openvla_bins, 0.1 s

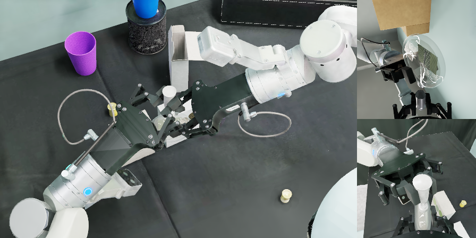R -5 3 881, -85 38 36, -15 -83 53, 28. L -17 -28 819, 72 -70 3, -65 -64 41, 16. Camera 961, 0 -53 -85

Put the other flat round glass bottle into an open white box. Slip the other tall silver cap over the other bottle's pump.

128 128 128 128 128 128 0 128 128 128 128 128 128 0
